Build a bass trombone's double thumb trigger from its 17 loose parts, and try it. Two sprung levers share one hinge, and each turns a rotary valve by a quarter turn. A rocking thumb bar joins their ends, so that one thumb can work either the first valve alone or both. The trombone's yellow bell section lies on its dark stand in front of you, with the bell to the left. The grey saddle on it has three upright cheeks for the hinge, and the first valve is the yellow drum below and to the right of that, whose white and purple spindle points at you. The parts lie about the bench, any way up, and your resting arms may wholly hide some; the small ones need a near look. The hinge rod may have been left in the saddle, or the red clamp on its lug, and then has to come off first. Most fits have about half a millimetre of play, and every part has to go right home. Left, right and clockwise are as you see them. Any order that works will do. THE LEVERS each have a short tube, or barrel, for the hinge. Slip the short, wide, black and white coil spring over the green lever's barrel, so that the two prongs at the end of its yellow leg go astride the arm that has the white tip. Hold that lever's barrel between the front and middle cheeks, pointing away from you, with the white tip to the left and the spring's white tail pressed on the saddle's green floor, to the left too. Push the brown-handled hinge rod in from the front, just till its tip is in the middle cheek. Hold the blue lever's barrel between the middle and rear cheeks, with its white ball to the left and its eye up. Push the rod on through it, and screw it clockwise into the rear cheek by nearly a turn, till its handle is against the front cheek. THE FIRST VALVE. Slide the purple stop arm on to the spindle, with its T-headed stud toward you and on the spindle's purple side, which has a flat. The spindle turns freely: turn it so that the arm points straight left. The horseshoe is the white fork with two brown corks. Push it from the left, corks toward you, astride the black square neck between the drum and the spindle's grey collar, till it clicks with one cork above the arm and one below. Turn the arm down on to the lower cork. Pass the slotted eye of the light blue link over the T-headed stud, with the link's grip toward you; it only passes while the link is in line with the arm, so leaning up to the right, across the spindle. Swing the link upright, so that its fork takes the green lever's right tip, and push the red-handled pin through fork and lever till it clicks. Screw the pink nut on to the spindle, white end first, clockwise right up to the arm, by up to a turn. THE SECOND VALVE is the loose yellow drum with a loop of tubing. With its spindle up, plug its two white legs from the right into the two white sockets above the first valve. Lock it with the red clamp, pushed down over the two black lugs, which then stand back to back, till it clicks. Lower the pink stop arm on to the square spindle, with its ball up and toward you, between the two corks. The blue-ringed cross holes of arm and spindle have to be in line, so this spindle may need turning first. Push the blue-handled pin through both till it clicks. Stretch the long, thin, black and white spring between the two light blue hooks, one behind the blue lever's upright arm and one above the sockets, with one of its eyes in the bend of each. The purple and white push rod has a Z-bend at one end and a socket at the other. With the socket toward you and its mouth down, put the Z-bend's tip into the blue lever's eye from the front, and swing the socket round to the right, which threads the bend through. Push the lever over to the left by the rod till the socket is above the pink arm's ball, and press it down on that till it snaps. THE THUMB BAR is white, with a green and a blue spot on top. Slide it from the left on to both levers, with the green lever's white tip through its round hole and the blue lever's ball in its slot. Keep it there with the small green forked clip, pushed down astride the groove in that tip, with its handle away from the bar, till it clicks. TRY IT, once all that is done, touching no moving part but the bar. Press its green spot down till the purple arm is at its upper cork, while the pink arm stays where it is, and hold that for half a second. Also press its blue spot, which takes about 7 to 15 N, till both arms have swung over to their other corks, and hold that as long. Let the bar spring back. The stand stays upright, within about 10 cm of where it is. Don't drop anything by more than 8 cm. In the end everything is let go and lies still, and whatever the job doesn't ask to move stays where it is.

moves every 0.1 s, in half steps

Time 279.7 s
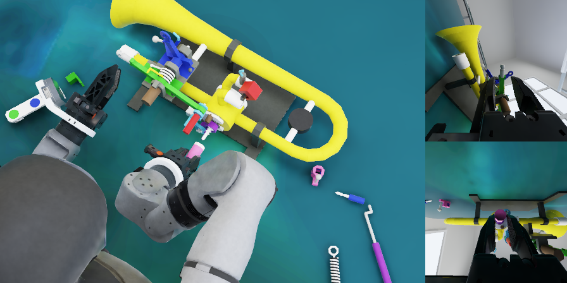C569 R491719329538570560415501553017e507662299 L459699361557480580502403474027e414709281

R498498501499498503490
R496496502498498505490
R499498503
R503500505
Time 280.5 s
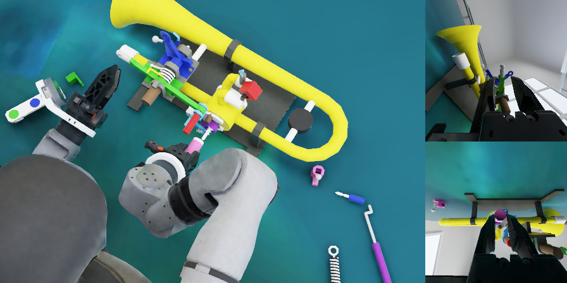C569 R490719331534571561414498550017e507659299 L459699361557480580502403474027e414709281

R512502505
R511500508
R510500506
R508500507
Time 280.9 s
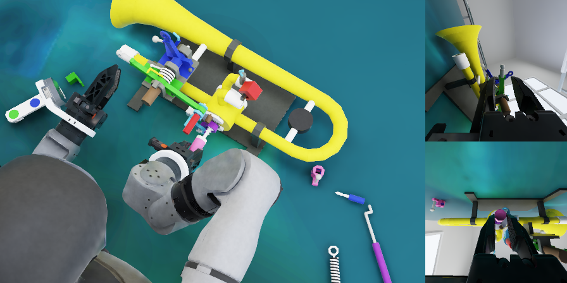C569 R492719332535571561414499550017e508659299 L459699361557480580502403474027e414709281

R509500509
R509500509
R508500507
R509500509
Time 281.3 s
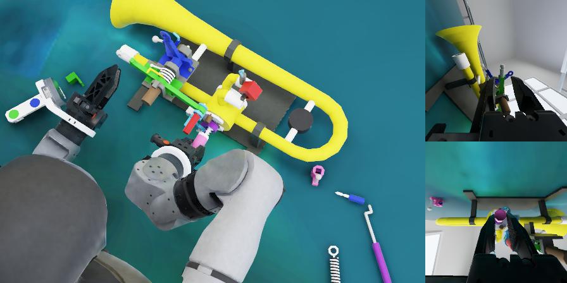C569 R493719333535571561414499550017e509659298 L459699361557480580502403474027e414709281

R508500507
R508498507
R510496506500504500490
R508496507
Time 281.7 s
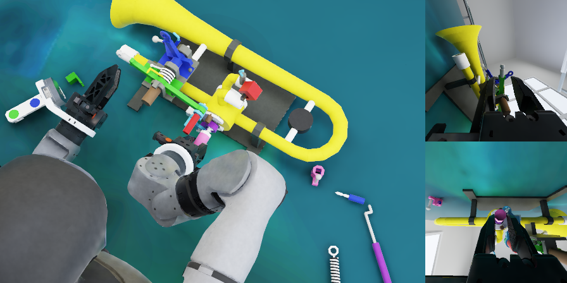C569 R493719334535572560414500550017e509658298 L459699361557480580502403474027e414709281

R507496505
R507496505
R504496504
R504496504
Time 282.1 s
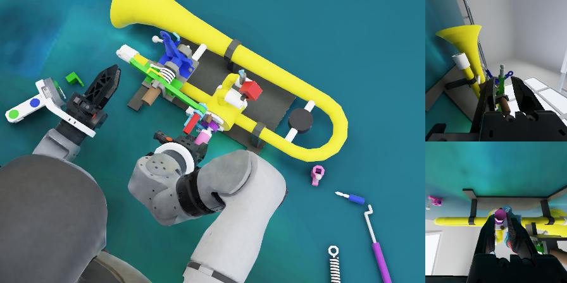C569 R494719334535572560414500551017e509658298 L459699361557480580502403474027e414709281

R504496504
R504496503
R504496503
R504496503
R504496503
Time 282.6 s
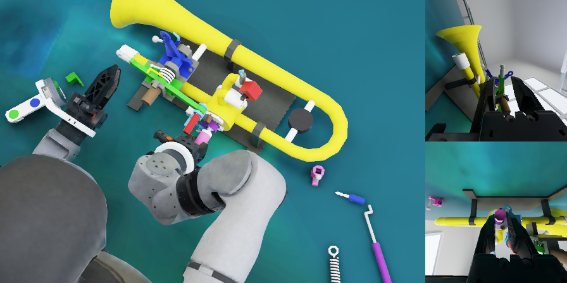C569 R494719335535572560414499551017e509658298 L459699361557480580502403474027e414709281

R504496503
R504496503
R501498502 L508496512501500502500
L513494521
R501498502 L513498522502500504500
